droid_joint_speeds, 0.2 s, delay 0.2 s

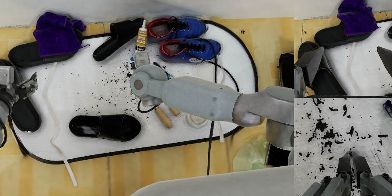R joints -25 81 -52 59 99 -24 51, 452 14 11, 26 2 -96, 9 -100 0, 6. L joints 24 -13 57 -103 -81 -1 -19, 468 355 219, 70 -12 -71, -17 -98 -1, 77. Camera 104 45 1203, 24 -3 -97, -12 -99 0

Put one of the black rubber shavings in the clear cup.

[0.06, -0.15, 0.03, 0.38, 0.15, -0.03, 0.29, 0.98, 0.00, 0.00, 0.00, 0.00, 0.00, 0.00, 0.00, 0.23]
